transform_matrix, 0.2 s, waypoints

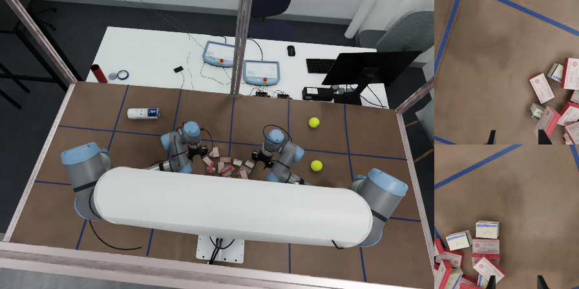R 395 -192 163, -13 6 -99, -40 -92 -1, 55. L 399 183 164, -11 -4 -99, 37 -93 0, 55. Camera -162 29 1573, 43 3 -90, 9 -100 1
right matrix: 0.907 -0.402 -0.127 0.395 -0.397 -0.916 0.064 -0.192 -0.143 -0.008 -0.990 0.163; gripper: 0.055
left matrix: 0.921 0.372 -0.112 0.399 0.370 -0.928 -0.041 0.183 -0.119 -0.003 -0.993 0.164; gripper: 0.055

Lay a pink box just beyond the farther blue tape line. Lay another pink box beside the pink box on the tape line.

right matrix: 0.888 -0.441 -0.132 0.384 -0.436 -0.897 0.070 -0.130 -0.150 -0.005 -0.989 0.159; gripper: 0.056
left matrix: 0.898 0.418 -0.134 0.386 0.415 -0.908 -0.056 0.115 -0.145 -0.005 -0.989 0.157; gripper: 0.056
